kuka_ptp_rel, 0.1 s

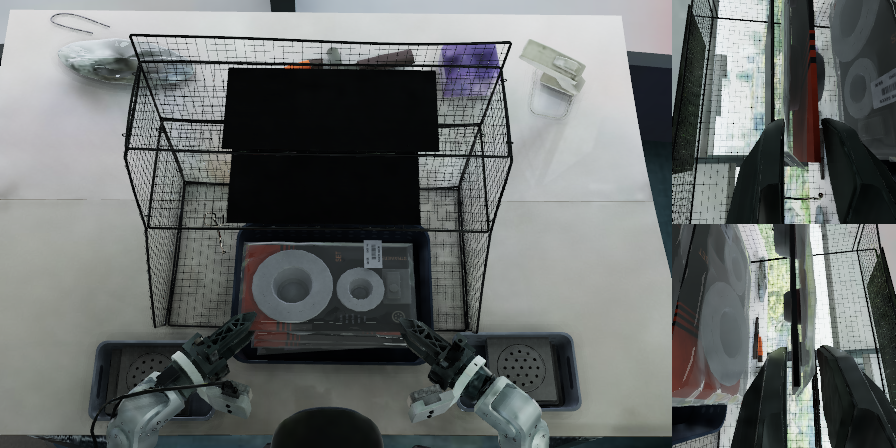R joints 0 -29 -24 -38 -14 -31 51, 244 -99 208, 66 74 -8, 14 -2 99, 19. L joints -1 43 24 -38 11 -24 -47, 253 114 209, 68 -73 -12, -16 2 -99, 20. Camera -1 4 1147, 39 -1 -92, -1 -100 1

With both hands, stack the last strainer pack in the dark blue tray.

R: PTP_REL {A1 -0.76, A2 -0.06, A3 0.65, A4 1.87, A5 -0.45, A6 -0.57, A7 -0.01}
R: GRIP(0.0)
L: PTP_REL {A1 -1.00, A2 0.01, A3 -1.51, A4 1.21, A5 0.66, A6 0.20, A7 0.03}
L: GRIP(0.0)
